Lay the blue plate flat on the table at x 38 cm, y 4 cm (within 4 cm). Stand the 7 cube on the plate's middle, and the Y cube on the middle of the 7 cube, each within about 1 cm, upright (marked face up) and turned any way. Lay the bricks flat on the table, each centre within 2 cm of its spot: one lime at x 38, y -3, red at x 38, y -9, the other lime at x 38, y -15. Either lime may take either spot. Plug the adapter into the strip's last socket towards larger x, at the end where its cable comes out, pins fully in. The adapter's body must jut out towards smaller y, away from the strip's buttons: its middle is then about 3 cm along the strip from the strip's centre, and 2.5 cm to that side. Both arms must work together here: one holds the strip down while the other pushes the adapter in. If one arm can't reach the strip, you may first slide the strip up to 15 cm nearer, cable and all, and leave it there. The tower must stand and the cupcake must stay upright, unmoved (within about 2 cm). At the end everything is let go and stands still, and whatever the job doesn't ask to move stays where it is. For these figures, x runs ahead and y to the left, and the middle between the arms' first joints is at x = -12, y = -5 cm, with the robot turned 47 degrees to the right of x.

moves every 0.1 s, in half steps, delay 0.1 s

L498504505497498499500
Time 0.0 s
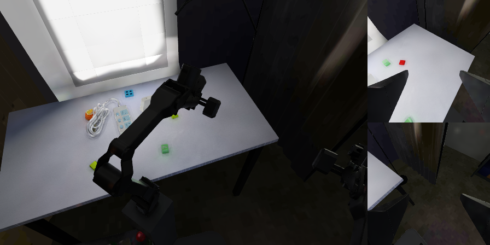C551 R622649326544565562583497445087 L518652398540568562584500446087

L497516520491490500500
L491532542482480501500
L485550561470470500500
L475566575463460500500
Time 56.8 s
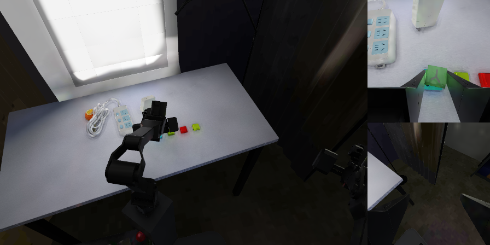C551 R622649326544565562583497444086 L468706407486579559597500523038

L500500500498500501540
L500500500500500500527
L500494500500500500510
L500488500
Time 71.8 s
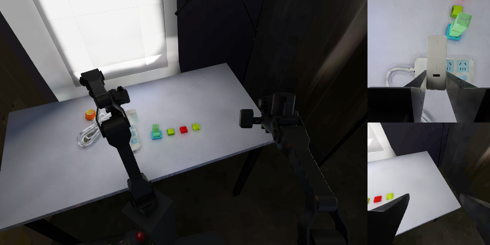C551 R567658389499555583600497504087 L436694408530595513537500407023

R206572563513446502500
R201578524511448503500
R211582489511452503500
R231580458509456504500
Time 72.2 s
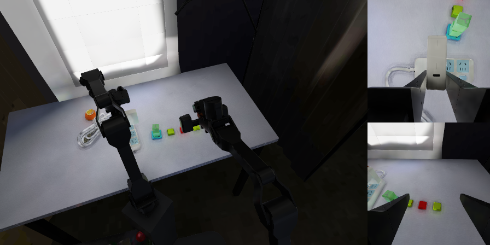C551 R501676400463547580590497544087 L436694408530595513537500407023

R261576439507460505500
R299570428506466506500
R343560429505472504500
R387542443504480503500
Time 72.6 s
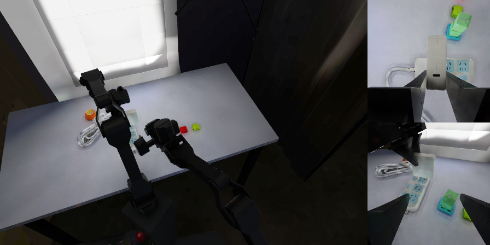C551 R458691386443543570576497565087 L436694408530594513537500407023

R435526465503488501500
R477510487
hold
hold
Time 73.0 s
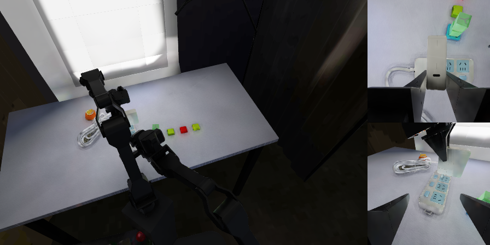C551 R450694382439542567573497568087 L436694408530595513537500407023

hold
hold
hold
hold
R496510505500500500460
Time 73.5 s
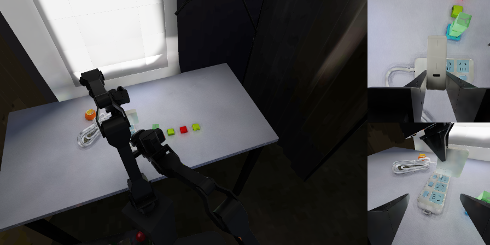C551 R451694382439542567573497568087 L436694408530595513537500407023

R491520509500500500460 L501500502
R490518508500500500460 L500502500
R490516508500500500460
R491518509500500500472 L501502502503500501490
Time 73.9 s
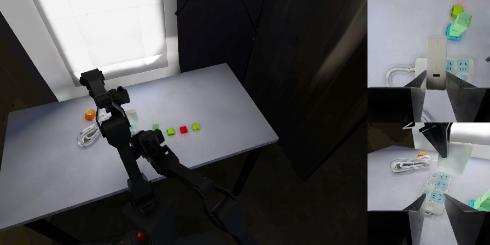C551 R449697384439541567573497568015 L436694408530595513537500407023

R491518509500500500486
R491518509
R491512509
R492512507 L500502500503500501490
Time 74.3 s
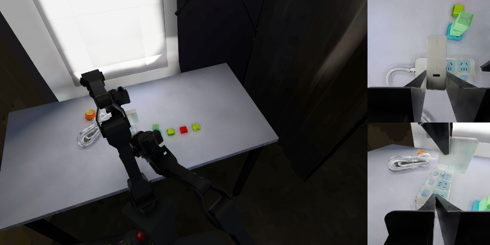C551 R448700385439542567573497568000 L436694409530595513537502407023

R494512506499500498500
R495510503
R496506502
R500508500 L501500502
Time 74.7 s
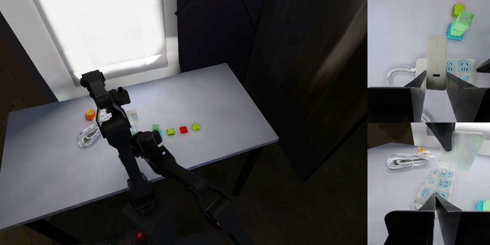C551 R447703386439543567573497568000 L436694409529594514537502407023

R500510500
R500510500 L500502500
R498508501 L500502500503500501490
R500510500
